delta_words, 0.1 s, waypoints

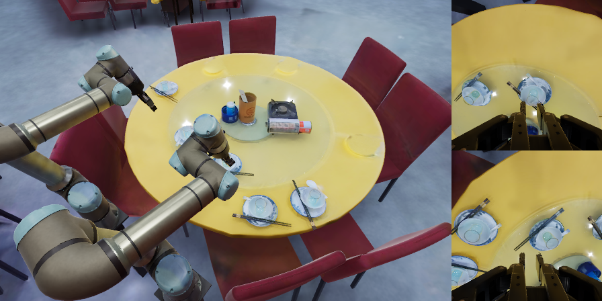R -11 824 664, 17 93 34, -64 -16 76, 19. L -355 792 957, 36 93 9, -62 16 77, 19. Camera 1127, -1 76 65, 100 1 0

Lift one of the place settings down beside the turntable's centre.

R left 9 down 8 away 12 ccw 1 open 1 L right 3 down 7 away 7 tipaway 0 open 1
